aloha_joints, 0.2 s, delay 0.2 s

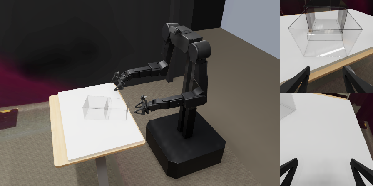R joints -5 8 0 -86 1 1 34, 606 -264 69, 84 -8 -53, -1 -99 14, 99. L joints -4 -6 -12 88 5 -13 -14, 538 95 54, 85 -40 -35, -43 -90 1, 60. Torso joints 60. Base. Camera 1065 1463 1208, -31 -76 -56, -93 38 0
[-0.062, -0.112, -0.209, 1.541, 0.082, -0.234, -0.240, 0.60, -0.092, 0.134, -0.001, -1.507, 0.009, 0.009, 0.594, 0.99, 0.060, 0.000, 0.000, 0.000]

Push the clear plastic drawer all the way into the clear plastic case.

[0.024, -0.066, -0.234, 1.377, 0.053, -0.223, -0.201, 0.60, -0.092, 0.134, -0.001, -1.507, 0.009, 0.009, 0.594, 0.99, 0.060, 0.000, 0.000, 0.000]
